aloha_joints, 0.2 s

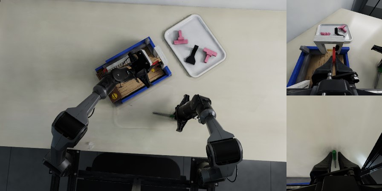R joints 14 106 -46 29 46 95, 227 -166 17, -18 30 -94, -95 18 24, 20. L joints -30 120 -80 -67 22 81, 427 -39 106, 42 -63 -66, -83 -56 1, 7. Camera 127 -26 1315, 14 1 -99, 7 -100 0
[-0.527, 2.100, -1.390, -1.174, 0.392, 1.413, 0.07, 0.252, 1.844, -0.805, 0.507, 0.806, 1.661, 0.20]

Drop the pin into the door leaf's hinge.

[-0.527, 2.100, -1.390, -1.174, 0.392, 1.413, 0.00, 0.251, 1.847, -0.796, 0.502, 0.814, 1.663, 0.17]
